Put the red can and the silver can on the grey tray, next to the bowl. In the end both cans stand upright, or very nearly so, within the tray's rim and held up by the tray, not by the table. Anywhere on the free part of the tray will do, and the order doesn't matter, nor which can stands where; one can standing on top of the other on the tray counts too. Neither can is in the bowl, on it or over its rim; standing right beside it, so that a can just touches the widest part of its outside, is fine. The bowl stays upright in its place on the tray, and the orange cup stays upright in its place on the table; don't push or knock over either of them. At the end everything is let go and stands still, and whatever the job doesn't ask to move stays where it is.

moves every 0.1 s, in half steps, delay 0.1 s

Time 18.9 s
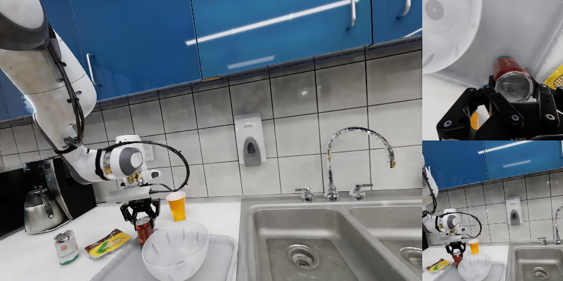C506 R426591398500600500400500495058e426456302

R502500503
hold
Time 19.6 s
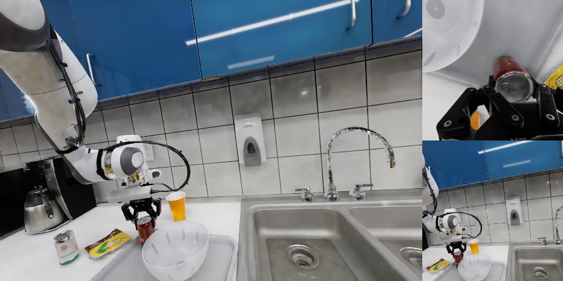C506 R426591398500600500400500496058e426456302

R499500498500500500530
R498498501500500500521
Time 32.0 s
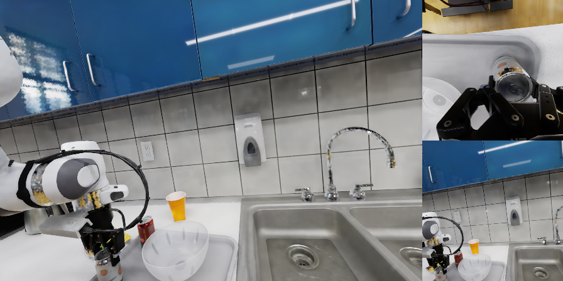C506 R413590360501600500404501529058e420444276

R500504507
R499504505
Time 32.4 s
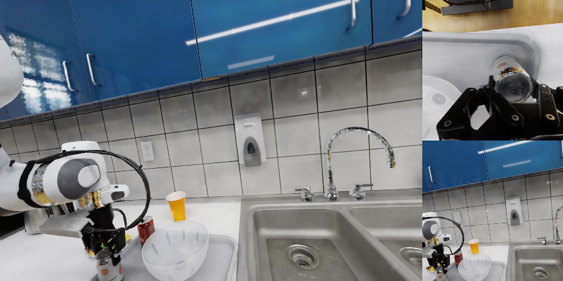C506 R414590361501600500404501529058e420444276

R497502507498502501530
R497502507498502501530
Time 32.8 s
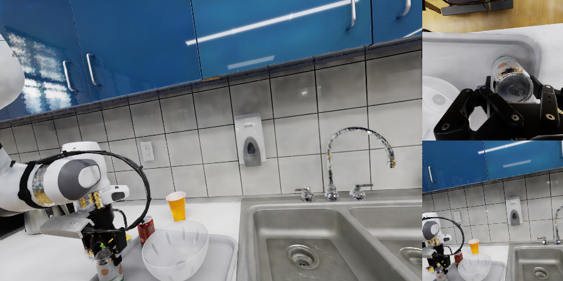C506 R414591361501600500404501529076e421445277

R495496508501502502511
R494492506
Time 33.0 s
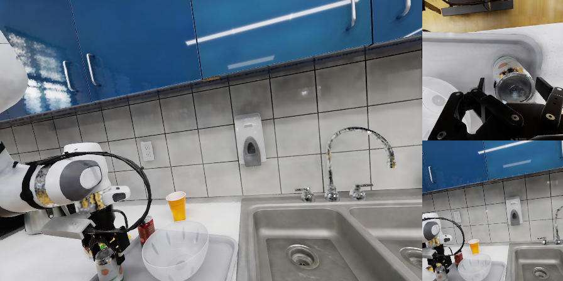C506 R414591361501600500404501530088e421445278

R496492500
R497494499
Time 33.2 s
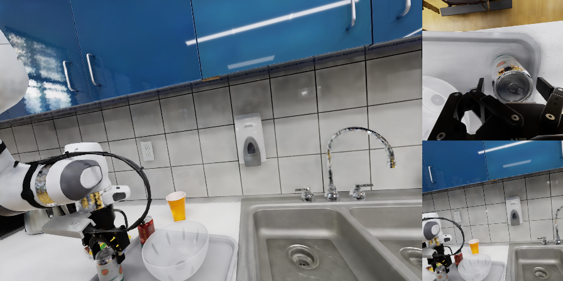C506 R413591362500600500405500530088e420445278

R500496496
R500496496
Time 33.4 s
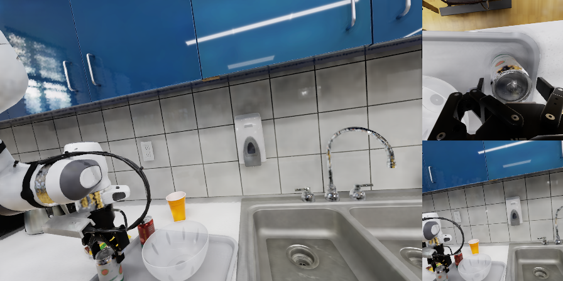C506 R413591362500600500405500530088e420445278

R502496496
R502496496
R502496496
R500462496
R500428496
R498384485
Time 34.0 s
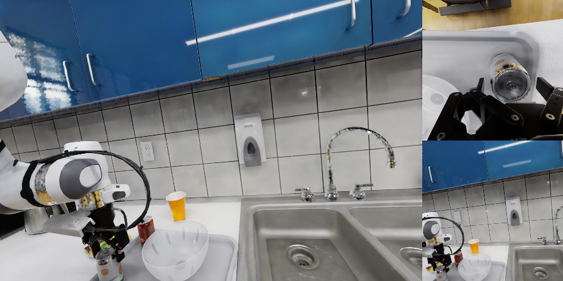C506 R413588362500600501405500531088e420444275

R497354476
R497384476
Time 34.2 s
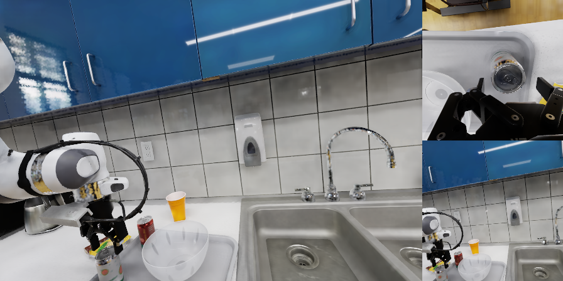C506 R413579362500600500405500531088e420443267

R498426480
R499470482
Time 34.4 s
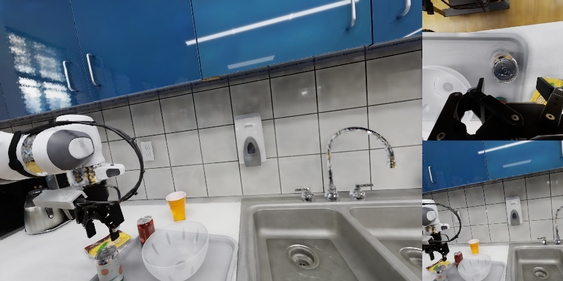C506 R413570361500600502405499531088e420442260

R498500485
R499510487495498499500
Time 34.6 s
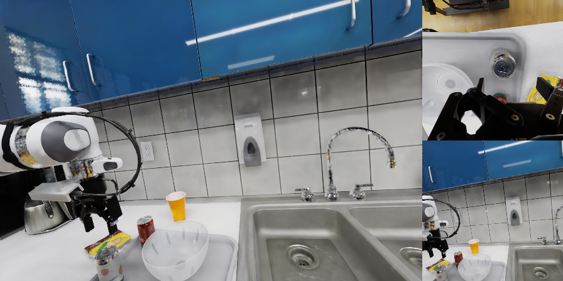C506 R413569361500600502405499531088e420442258

R498510489
R498506492
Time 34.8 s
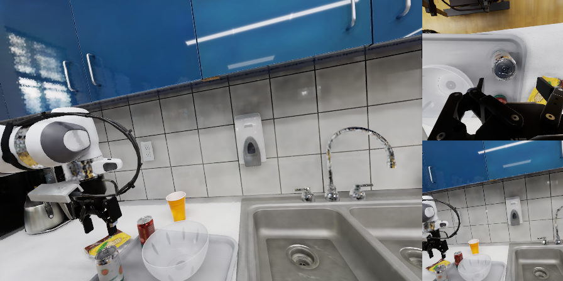C506 R413570360500600501405500530088e420442258

R498504497
hold
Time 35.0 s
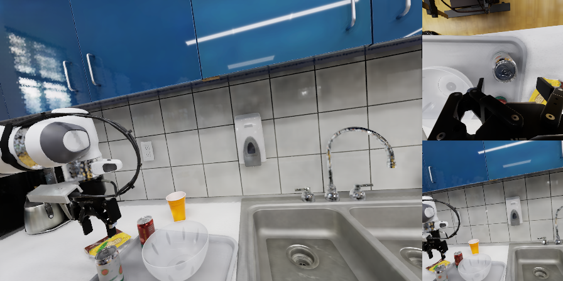C506 R413570359500600500405500530088e420442258

hold
hold
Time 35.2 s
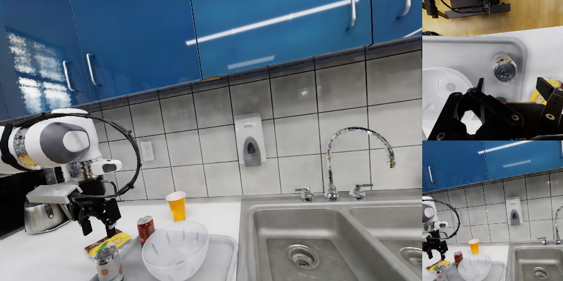C506 R413570359500600500405500530088e420442258

hold
R502498503
R502498503
R502498503
R502498503
R502498503
R502498503
R502498503
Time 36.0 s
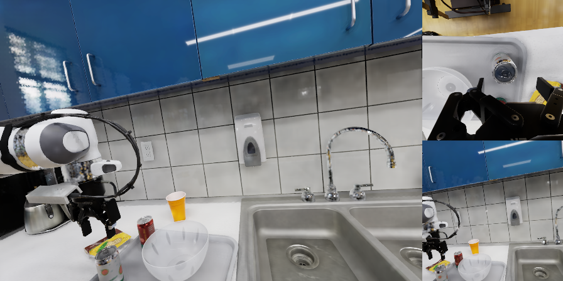C506 R413570359501600500404501529088e420442258

hold
hold
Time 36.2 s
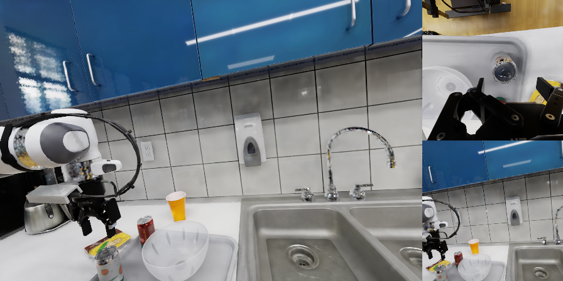C506 R413570359501600500404501529088e420442258

hold
hold
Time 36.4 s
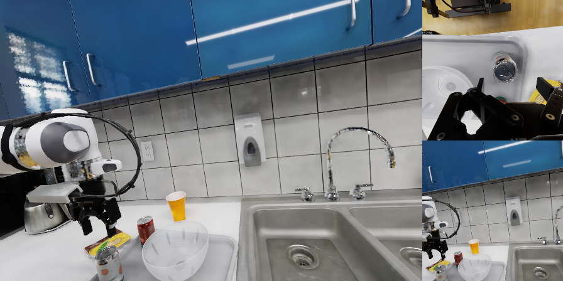C506 R413570359501600500404501529088e420442258

hold
hold
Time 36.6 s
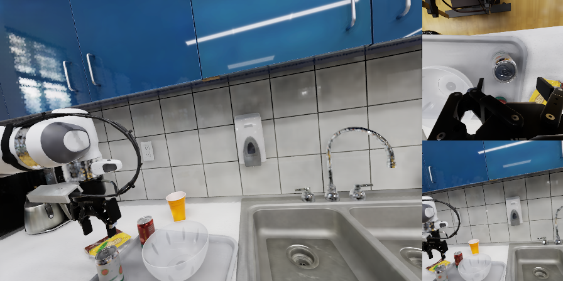C506 R413570359501600500404501529088e420442258

hold
hold
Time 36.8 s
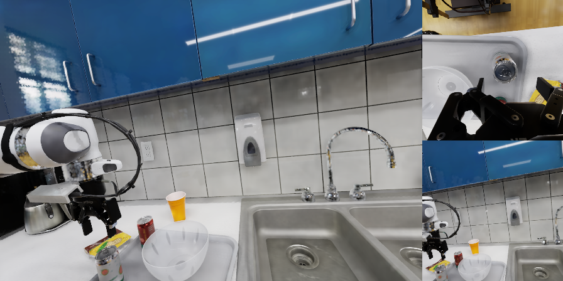C506 R413570359501600500404501529088e420442258

hold
hold
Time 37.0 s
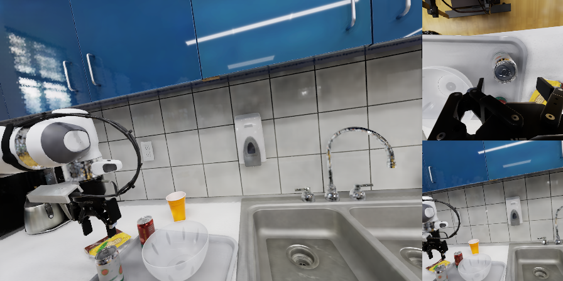C506 R413570359501600500404501529088e420442258

hold
hold
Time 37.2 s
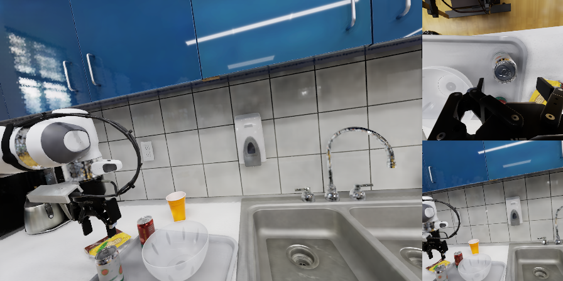C506 R413570359501600500404501530088e420442258

hold
hold
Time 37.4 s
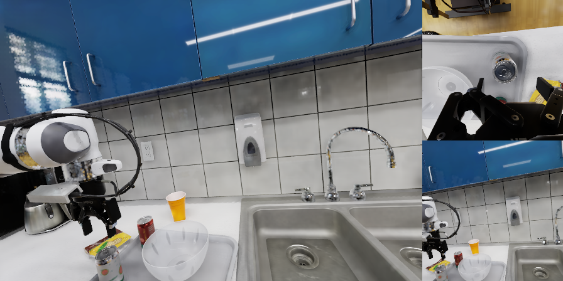C506 R413570359501600500405501530088e420442258

done
